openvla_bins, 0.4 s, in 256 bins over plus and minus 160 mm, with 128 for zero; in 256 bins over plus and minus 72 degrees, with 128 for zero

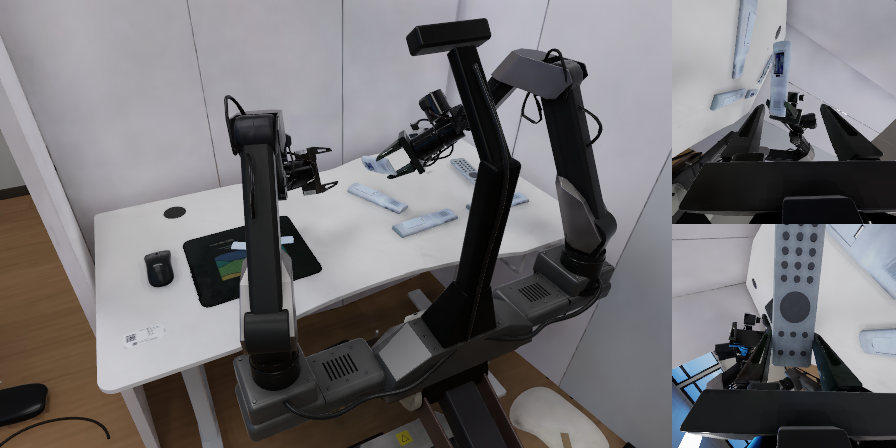R 126 -143 1120, -82 43 39, 56 76 33, 49. L -15 -137 1085, 68 -24 69, -21 -97 -14, 72. Camera 694, 0 -81 -59

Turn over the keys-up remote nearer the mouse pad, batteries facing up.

90 124 89 104 119 157 99 128 128 128 128 128 128 200
